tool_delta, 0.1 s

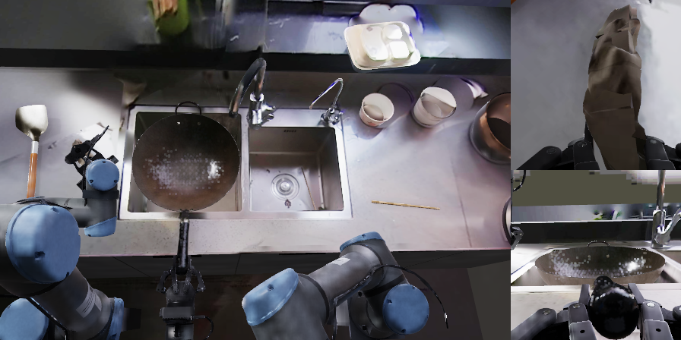R -123 1137 154, -3 0 100, 100 0 3, 36. L -414 1170 429, -37 86 34, 68 0 73, 33. Camera 1396, 7 93 36, 100 -8 0

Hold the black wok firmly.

R500500500500500500464 L498499502500500500467
